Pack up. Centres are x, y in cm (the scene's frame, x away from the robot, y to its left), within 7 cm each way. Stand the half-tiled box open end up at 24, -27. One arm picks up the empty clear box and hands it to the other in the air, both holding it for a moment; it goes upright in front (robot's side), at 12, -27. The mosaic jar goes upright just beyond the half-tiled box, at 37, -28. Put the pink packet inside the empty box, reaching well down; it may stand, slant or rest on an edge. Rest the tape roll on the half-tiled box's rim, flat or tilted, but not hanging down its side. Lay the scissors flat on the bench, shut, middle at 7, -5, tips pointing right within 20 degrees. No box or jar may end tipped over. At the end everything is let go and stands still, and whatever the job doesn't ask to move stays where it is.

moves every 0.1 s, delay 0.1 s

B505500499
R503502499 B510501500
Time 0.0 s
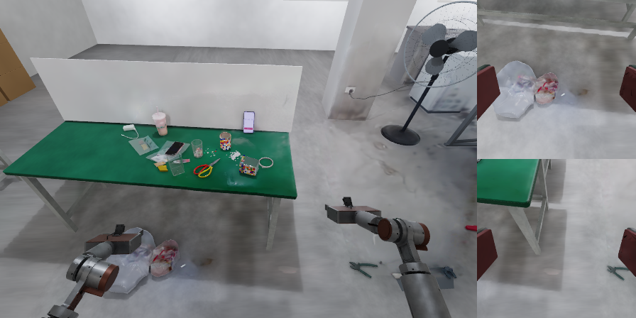C541 R600689394497566575600502502084e608652257 L390703374498567574600500503085e387655236 E500541

R503502500 B515501501
B519501501
B520501501
B520502502
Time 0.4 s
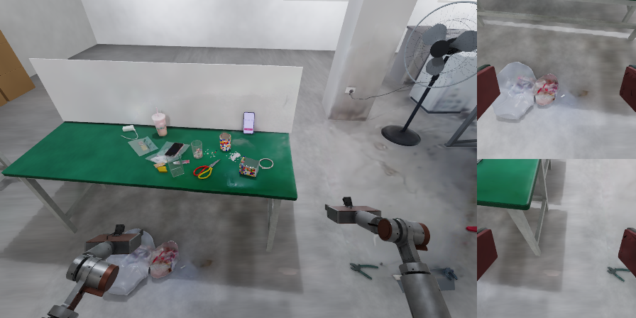C541 R598693399497566575600502502084e606656261 L388707379498567574600500503085e386659240 E500541

B520502502
B520502502
B520502502
B520502502
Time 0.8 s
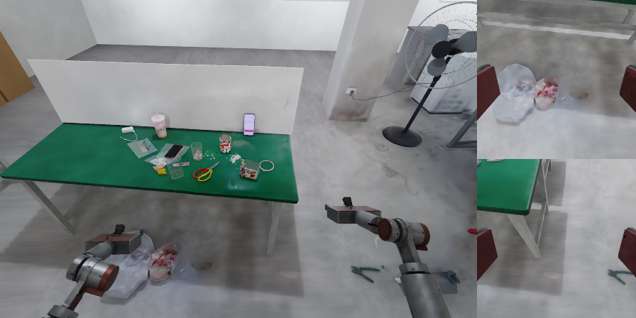C541 R598689399497566575600502502084e606652261 L388703378498567574600500503085e386655239 E500541

B520502502
B520502502
B520502502
B520502502
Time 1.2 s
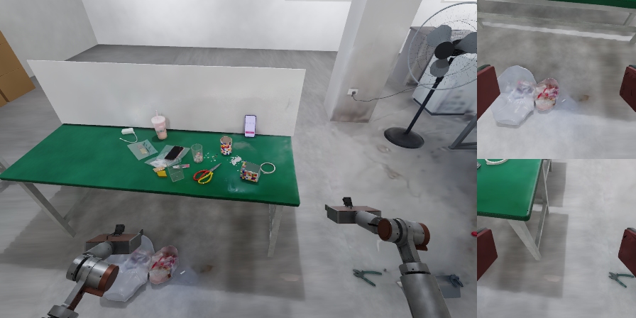C541 R602688399497566575600502502084e610652261 L392703379498567574600500503085e389654240 E500541

B520502502
B520502502
B520502502
B520502502
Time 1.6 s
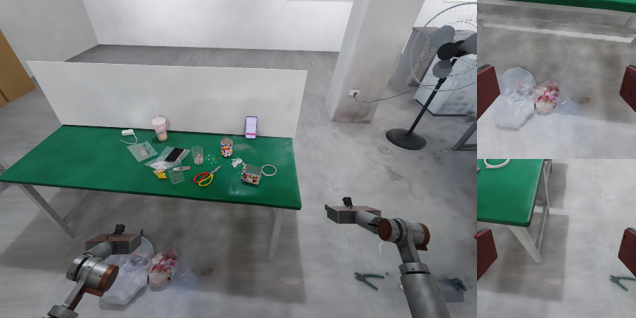C541 R598692395498566575600502501084e605655257 L388706375498567574600500502085e385658236 E500541

B520502502
B520501502
B520501502
B520501502
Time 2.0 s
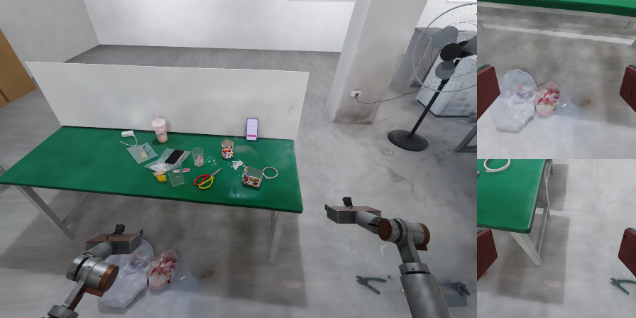C541 R602694396496566575600502503084e611657258 L392708373497567574600500504085e391660234 E500541

B520502502
B520502502
B520502502
B520502502
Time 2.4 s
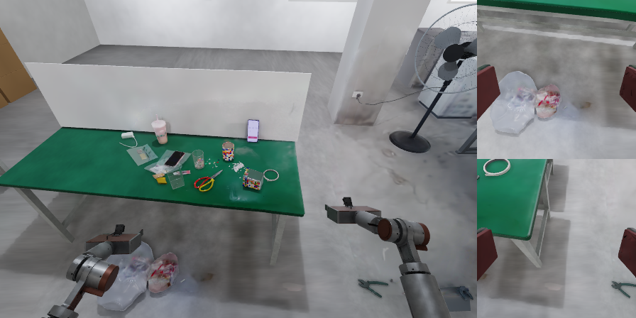C541 R602692394497566575600502502084e610656256 L392707373497567574600500503085e390658234 E500541

B520502502
B520502502
B520502502
B520502502
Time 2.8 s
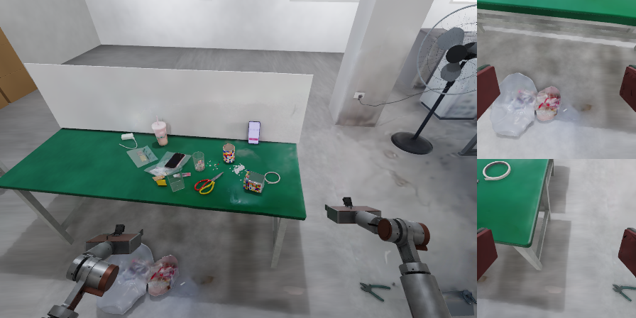C542 R603693394497566575600502502084e610656256 L393707374498567574600500503085e390659235 E500541

B520502502
B520502502
B520502502
B520502502
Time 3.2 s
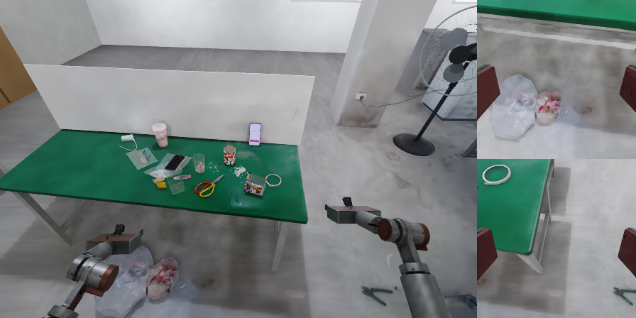C541 R599691395497566575600502502084e607654257 L389705374497567574600500503085e387657235 E500541

B520502502
B520502502
B520502502
B520502502
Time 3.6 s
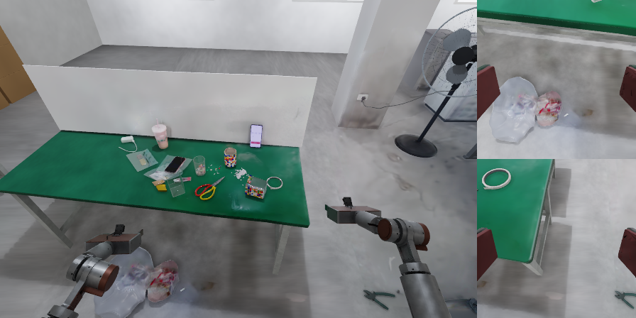C541 R601690395498566575600502501084e608654257 L391705375498567574600500502085e387656237 E500541

B520502502
B520502502
B520502502
B520502502
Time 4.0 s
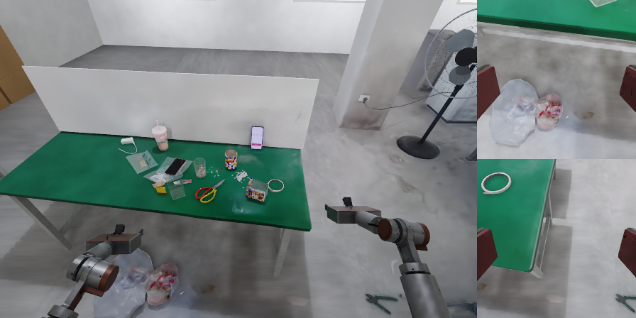C541 R600691396497566575600502502084e608654258 L390705376498567574600500503085e388657237 E500541

B520502502
B520502502
B520501502
B520501502
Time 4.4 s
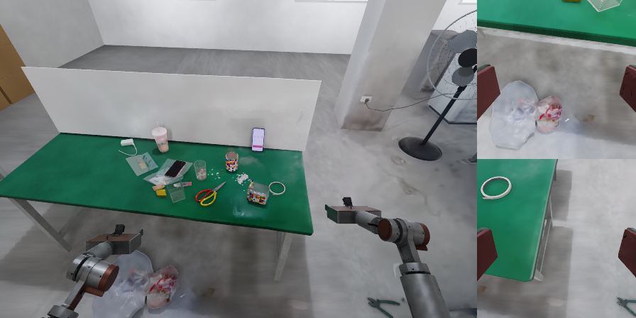C541 R603692393498566575600502501084e610656255 L393707373498567574600500503085e390658234 E500541

B520501502
B520502502
B519502502
B520502502
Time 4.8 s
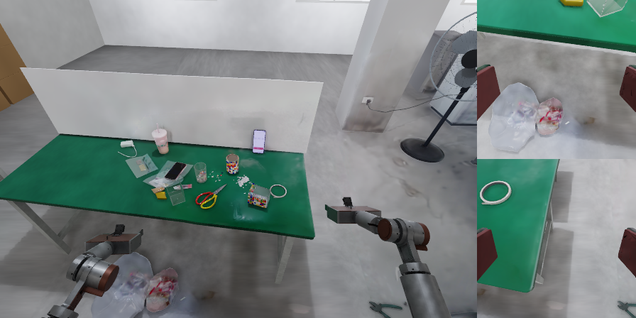C541 R604695395497566575600502502084e611658257 L394709375498567574600500503085e391661236 E500541

B520502502
B520502502
B520502502
B520502502
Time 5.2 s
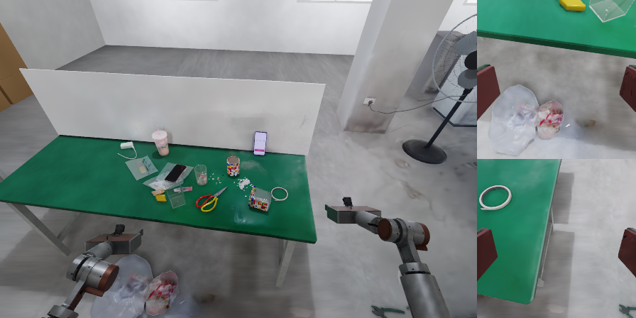C542 R603694391498566575600502501084e609657253 L393708372498567574600500502085e389660234 E500541

B520502502
B520502502
B520502502
B520502502
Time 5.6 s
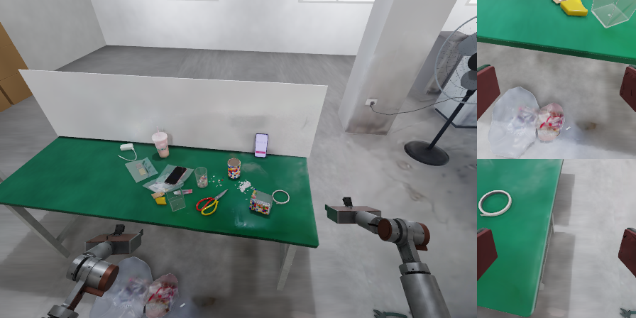C541 R596691393497566575600502502084e603654255 L386705373498567574600500503085e383657234 E500541

B520502502
B520502502
B520502502
B520502502
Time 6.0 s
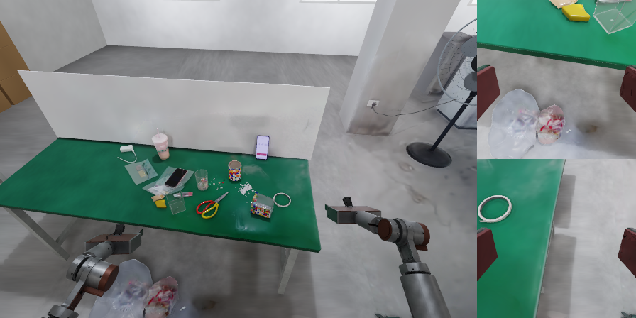C541 R602691396497566575600502502084e610654258 L392705375498567574600500503085e390657236 E500541

B520502503
B520502502
B520502502
B520502502
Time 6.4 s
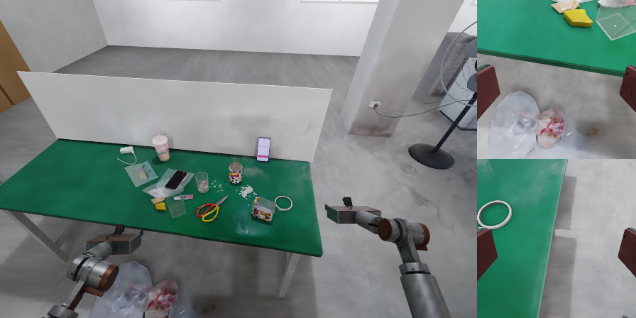C541 R602693396497566575600502503084e611657258 L392708374497567574600500504085e391659235 E500541

B520502502
B520501502
B520501502
B520501502
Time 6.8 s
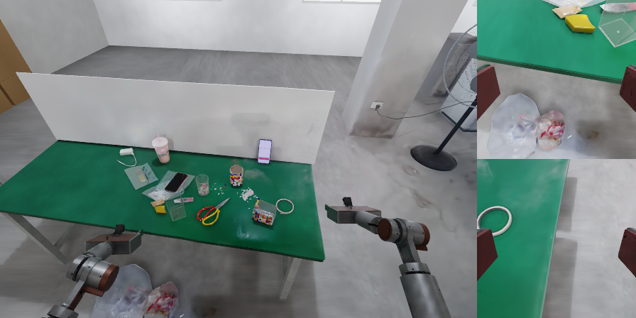C541 R602690397497566575600502502084e609654259 L392705377498567574600500503085e389656238 E500541

B520502502
B520502502
B520502502
B520502502
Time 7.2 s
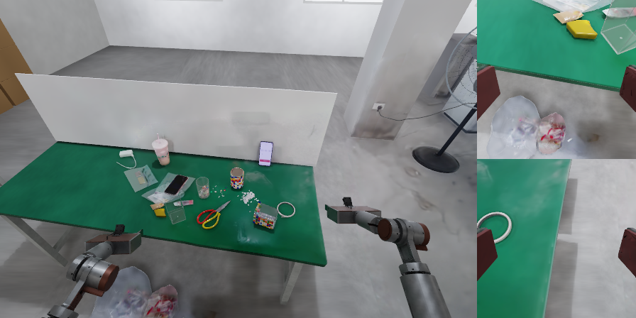C541 R602691396496566575600502503084e611655259 L392706373497567574600500504085e391657235 E500541

B520502502
B520502502
B520502502
B520502502
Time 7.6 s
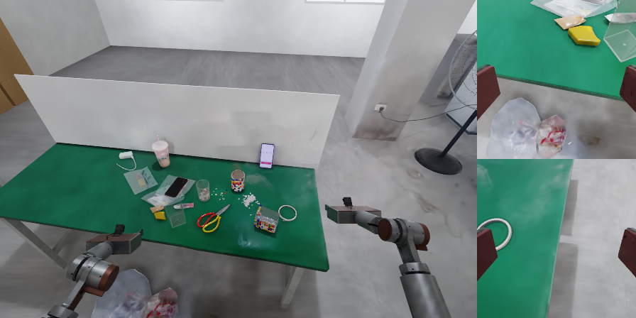C541 R601696397497566575600502502084e609660259 L391711376498567574600500503085e388662237 E500541

B520502503
B520502502
B520502502
B520502502
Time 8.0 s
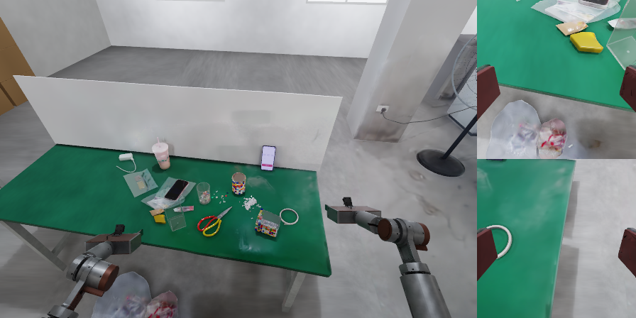C541 R602690396498566575600502501084e609653258 L391704376498567574600500502085e388656237 E500541

B520502502
B520502502
B520502502
B520502502
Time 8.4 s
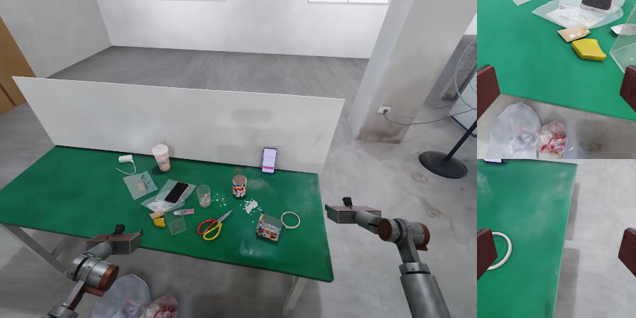C541 R601690396497566575600502502084e609654258 L391705375498567574600500503085e389656236 E500541

B520501502
B520501502
B520501503
B520502502
